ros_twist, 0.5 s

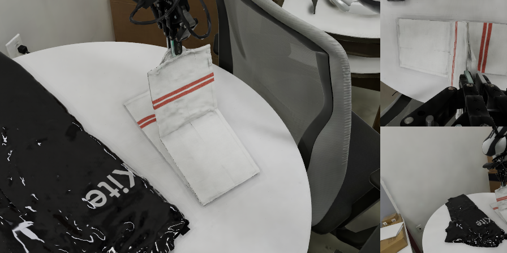R 635 -184 230, -9 3 -99, 97 -20 -10, 9. Camera 139 317 788, 45 -50 -74, -74 -67 0

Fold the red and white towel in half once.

twist: {linear: {x: 0.077, y: -0.018, z: -0.085}, angular: {x: 0.00, y: 0.02, z: 0.00}}
gripper: {position: 0.000}
